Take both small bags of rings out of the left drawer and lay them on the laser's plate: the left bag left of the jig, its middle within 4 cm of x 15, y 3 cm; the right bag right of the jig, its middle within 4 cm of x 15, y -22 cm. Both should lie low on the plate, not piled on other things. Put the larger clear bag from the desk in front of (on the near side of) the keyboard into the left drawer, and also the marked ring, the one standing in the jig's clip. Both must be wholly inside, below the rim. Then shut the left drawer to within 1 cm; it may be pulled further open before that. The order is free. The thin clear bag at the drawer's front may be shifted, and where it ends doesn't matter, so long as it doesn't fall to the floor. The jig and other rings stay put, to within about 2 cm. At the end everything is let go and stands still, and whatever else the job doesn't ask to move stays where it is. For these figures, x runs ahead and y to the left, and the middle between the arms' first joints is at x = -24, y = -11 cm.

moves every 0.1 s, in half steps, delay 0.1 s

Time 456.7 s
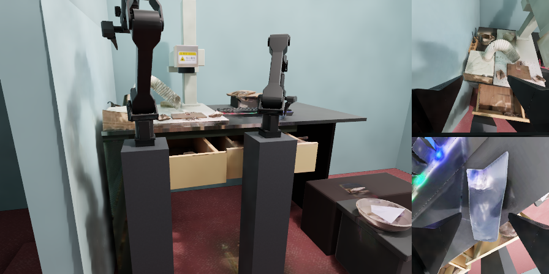C516 R591560564499600499583500445086 L427482500475573564593499538085

R499530498
R500518500500500500460
R498506501500498500460
R498502501500498500460
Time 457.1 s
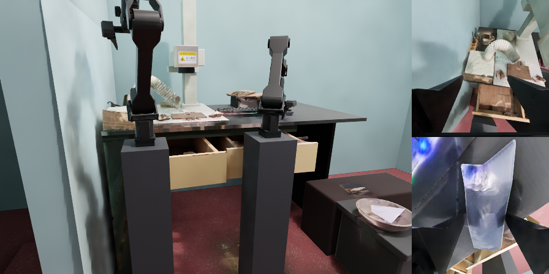C516 R591564564499600498583500444053 L427482500475573564593499538085

R500500500500500500460
R499500498500500500460
R500500500500500500460
R499502498500500500460
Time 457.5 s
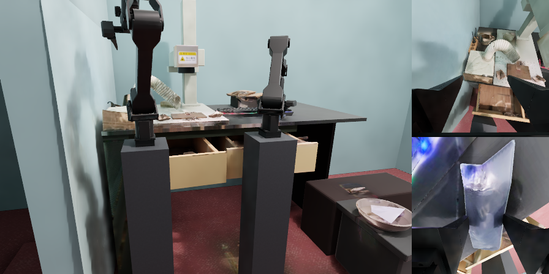C516 R591564564499600498583500444050 L427482500475573564593499538085

R499478494
R495460485
R476444461510488497490
R461440437521478492490
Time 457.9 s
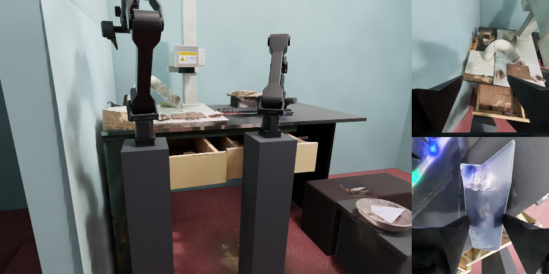C516 R589557561499600500584501445050 L427482500475573564593499538085

R451440426527470491490
R450438427527470491490
R450440427525472492490
R450440427527470491490
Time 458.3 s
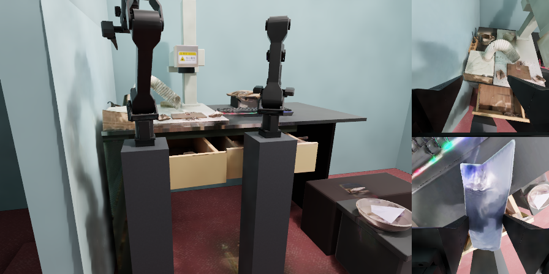C516 R579544546503598519593504465050 L427482500475573564593499538085

R450440429527470491490
R451440426527470491490
R450436427528470493490
R450438427527470491490
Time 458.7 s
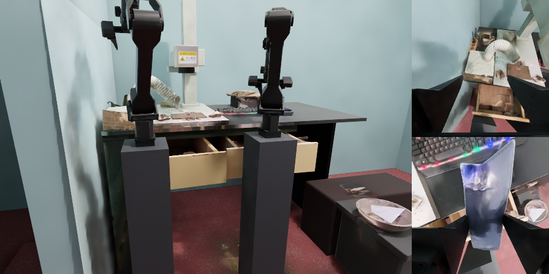C516 R569531531503592538599503485050 L427482500475573564593499538085

R450440427527470491490
R450440427527472491490
R450438427525472492490
R451438426527470491490
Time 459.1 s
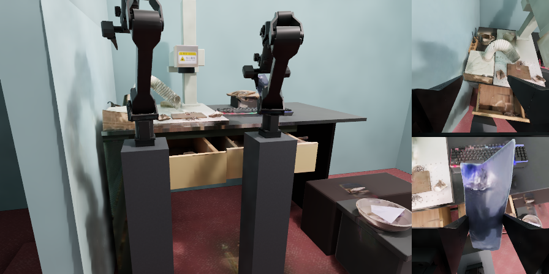C516 R557517515497582557600497509050 L427482500475573564593499538085

R471464456515482495490
R491486487506494499490
hold
hold
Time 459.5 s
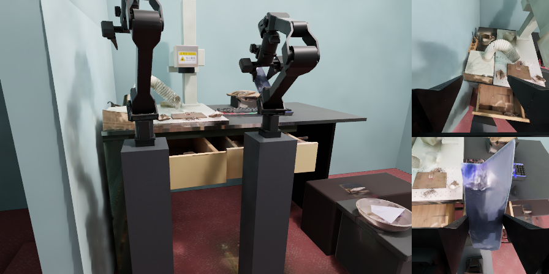C516 R555513511496579562599495513050 L427482500475573564593499538085

hold
hold
R496500504500498500490
R488502515499492498490
R474504529498482496490
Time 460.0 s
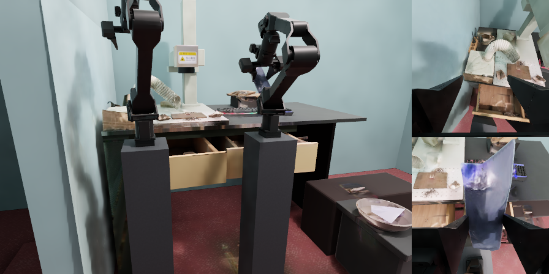C516 R553513512493579561598495517050 L427482500475573564593499538085

R456508542496472493490
R439516551494462492490
R419522557495454491490
R398534556495448491490
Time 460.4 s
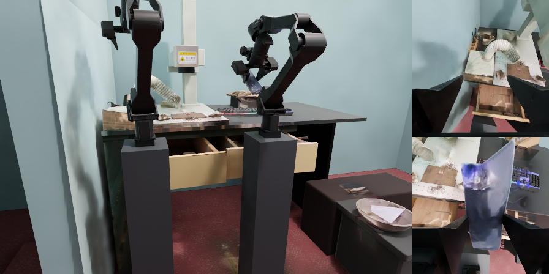C516 R540518522483583554589490544050 L427482500475573564593499538085

R376544547496444488490
R360556533495440487490
R347570512495436487490
R343580490497434486490
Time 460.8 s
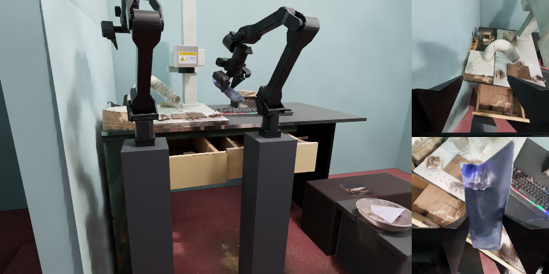C516 R515529527472586542566486573050 L427482500475573564593499538085

R342590466500434487490
R347596441500436487490
R361602420500438487490
R381604406501440488490
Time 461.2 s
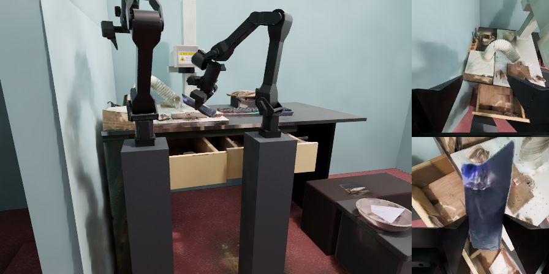C516 R485548515465590526526483595050 L427482500475573564593499538085

R402600399504444489490
R423594398504450489490
R443582405503458492490
R462568421501466493490
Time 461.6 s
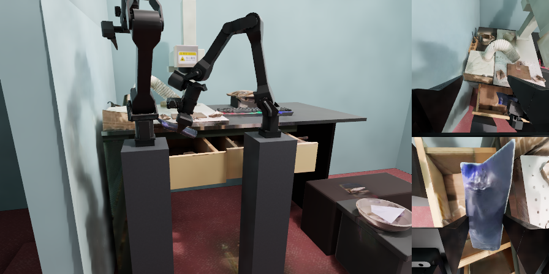C516 R469568495464592515489480597050 L427482500475573564593499538085

R475550441502474495490
R486530464501484497490
R494510488
hold
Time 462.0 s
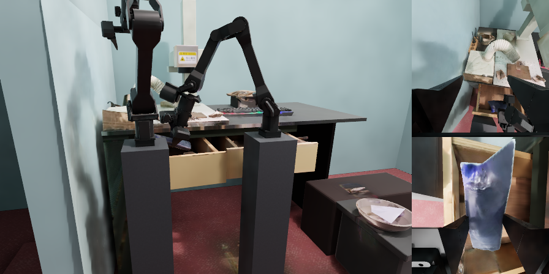C516 R466574487464593511477480595050 L427482500475573564593499538085

hold
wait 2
R500512500499502494490
R497524504495502487490
R496530504492502484490
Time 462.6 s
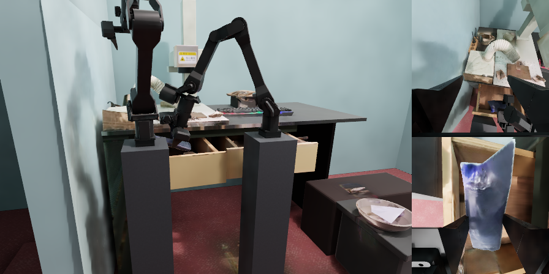C516 R466577487468594510476482595050 L427482500475573564593499538085

R495528503493500486490
R495520503495500489490
R496520502495500489490
R496524504494500488490
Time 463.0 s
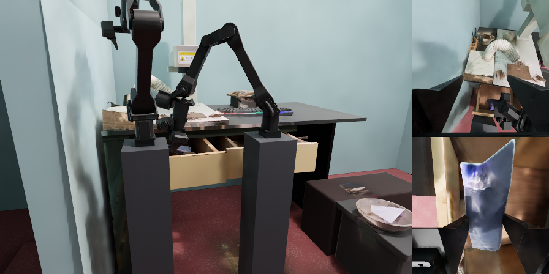C516 R466583487478598505475489596050 L427482500475573564593499538085

R495528503493500486490
R496528502493500486490
R497522504495502489490
R495520503495502489490
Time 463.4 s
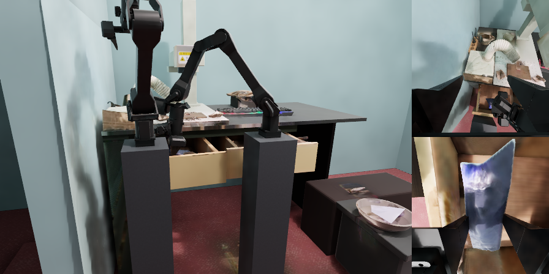C516 R466588488487599501475495597050 L427482500475573564593499538085

R495524503495500487490
R495528503495500485490
R496528504493500486490
R496520504495500489490
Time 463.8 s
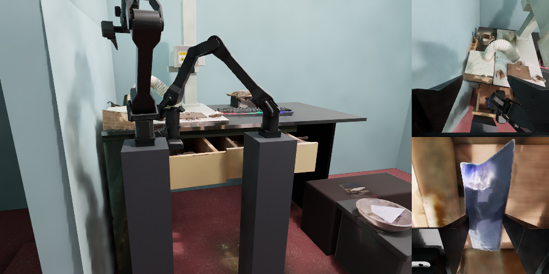C516 R465593488497600497475502597050 L427482500475573564593499538085

R496522500489500492490
R495526498485500492490
R497522499488500495490
R496520500488500495490
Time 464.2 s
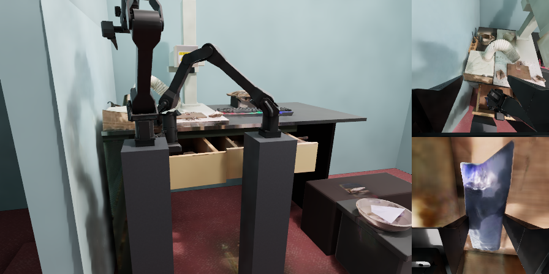C516 R465598488503599489475511596050 L427482500475573564593499538085

R495524498486500494490
R493520499488500495490
R498516501
R497518499
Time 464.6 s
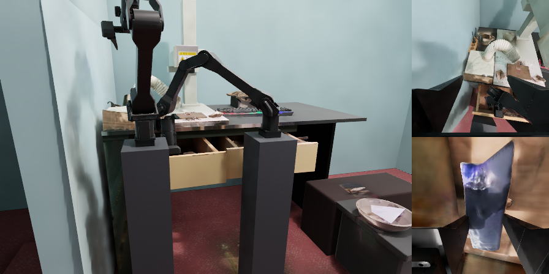C516 R465602488507598483476519595050 L427482500475573564593499538085

R498510501499500503525
R500504500498502501525
R498500501500500500524
hold
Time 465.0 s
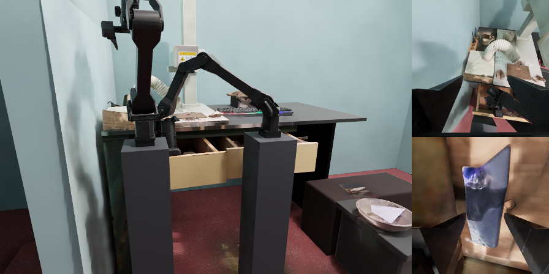C516 R464603488506598482476519595076 L427482500475573564593499538085

hold
hold
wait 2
R504454504514500506500
R510410506529500512500
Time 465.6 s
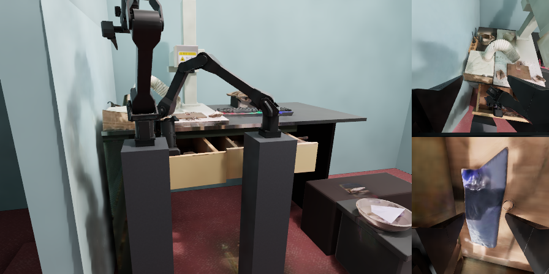C516 R465601488506599484475517595074 L427482500475573564593499538085

R516410501525510514500
R524434495513518513500
R528446493506520512500
R525446492507520514500
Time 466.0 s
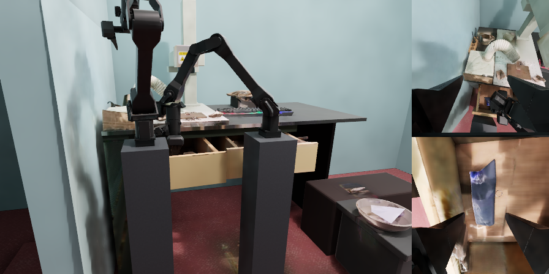C516 R469584488494600498485501599074 L427482500475573564593499538085

R530450485505526515500
R537454477502532517500
R541458475500536518500
R540458473500536518500
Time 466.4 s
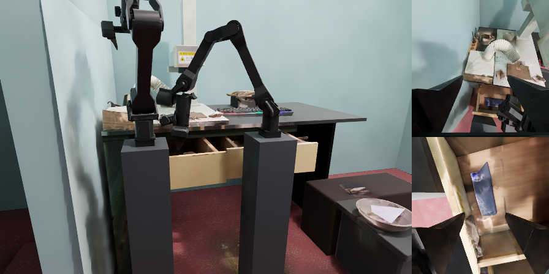C516 R476574483482598502507499600074 L427482500475573564593499538085

R523474484501520511500
R509490495500506504500
hold
hold
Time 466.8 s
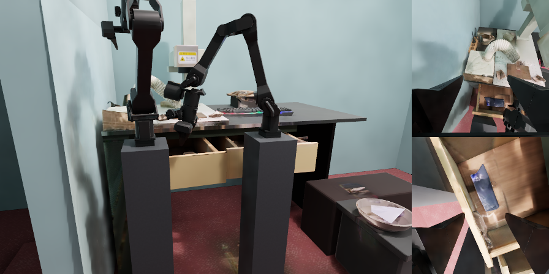C516 R478572482479598504513498599074 L427482500475573564593499538085

hold
hold
R509502491502504504460
R517504485503508505460
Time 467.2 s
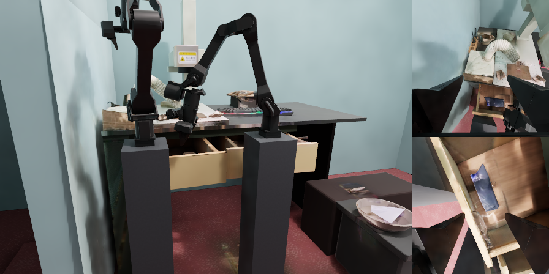C516 R478572482478598504513499599060 L427482500475573564593499538085

R522506482504510507460
R517504489504508504462
R514504488504508504484
R517504485503508505500
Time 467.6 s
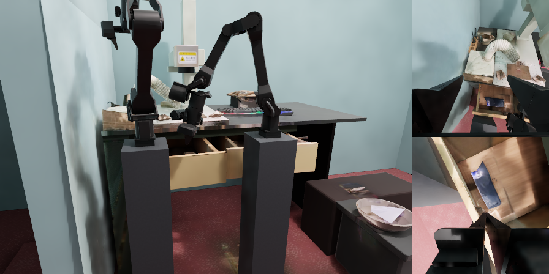C516 R482573479475596509519496598000 L428482500475573564593499538085

R522504482504508507500
R516502487503506505500
R513506487504506507500
R512510485503510510500
